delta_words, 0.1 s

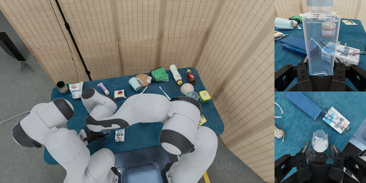R -248 947 423, 1 100 0, 63 0 -78, 50. L -247 1101 422, 81 31 50, 53 0 -85, 45. Camera 1161, -2 82 57, 100 2 0

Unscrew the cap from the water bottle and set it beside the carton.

R left 2 down 20 near 1 tipaway 0 open 1 L close 40
